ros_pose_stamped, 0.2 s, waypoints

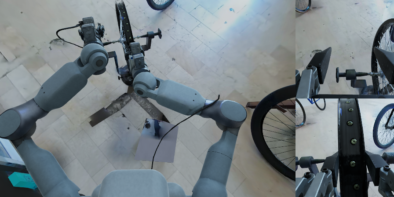R 734 52 624, 92 24 -31, 24 -97 -2, 37. L 757 224 724, 87 23 -44, 25 -97 -3, 63. Camera 73 -27 1507, 38 0 -92, -1 -100 0
right_pose: {position: {x: 0.7339, y: 0.0519, z: 0.6245}, orientation: {x: -0.803, y: -0.094, z: -0.582, w: 0.080}}
right_gripper: {position: 0.0372}
left_pose: {position: {x: 0.7567, y: 0.2238, z: 0.7239}, orientation: {x: -0.842, y: -0.099, z: -0.525, w: 0.077}}
left_gripper: {position: 0.0635}

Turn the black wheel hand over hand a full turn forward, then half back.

right_pose: {position: {x: 0.6972, y: 0.0448, z: 0.5790}, orientation: {x: -0.784, y: -0.096, z: -0.608, w: 0.085}}
right_gripper: {position: 0.0329}
left_pose: {position: {x: 0.7665, y: 0.1916, z: 0.7232}, orientation: {x: -0.842, y: -0.100, z: -0.525, w: 0.075}}
left_gripper: {position: 0.0643}
